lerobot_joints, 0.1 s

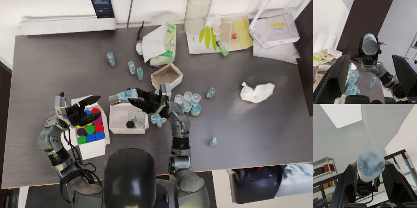R joints -46 6 -14 0 42 36 64, 303 25 296, 16 77 62, 93 9 -36, 31. L joints -36 34 31 -3 -52 60 -75, 280 129 271, 25 -90 36, -92 -11 36, 60. Camera 39 -44 1050, 30 -1 -96, -4 -100 0
{"right_j1.pos": -45.7, "right_j2.pos": 5.8, "right_j3.pos": -14.0, "right_j4.pos": 0.4, "right_j5.pos": 42.1, "right_j6.pos": 35.7, "right_j7.pos": 64.1, "right_grip.pos": 38, "left_j1.pos": -36.5, "left_j2.pos": 33.9, "left_j3.pos": 30.8, "left_j4.pos": -3.2, "left_j5.pos": -51.7, "left_j6.pos": 59.9, "left_j7.pos": -75.1, "left_grip.pos": 74}

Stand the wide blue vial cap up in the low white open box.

{"right_j1.pos": -46.2, "right_j2.pos": 6.2, "right_j3.pos": -13.6, "right_j4.pos": -0.2, "right_j5.pos": 42.3, "right_j6.pos": 35.3, "right_j7.pos": 64.1, "right_grip.pos": 24, "left_j1.pos": -37.3, "left_j2.pos": 34.1, "left_j3.pos": 30.7, "left_j4.pos": -3.6, "left_j5.pos": -51.8, "left_j6.pos": 59.8, "left_j7.pos": -75.3, "left_grip.pos": 74}
